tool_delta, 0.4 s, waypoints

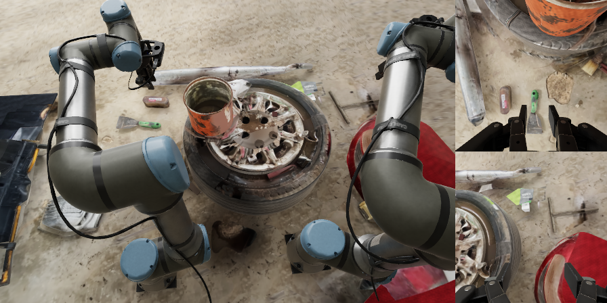R 507 632 655, -17 93 32, 98 14 13, 76. L -302 722 736, 6 99 11, -8 12 -99, 34. Camera 1053, -2 86 51, 100 2 0

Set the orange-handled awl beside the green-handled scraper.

R500500500500500500501 L661527436493506491494
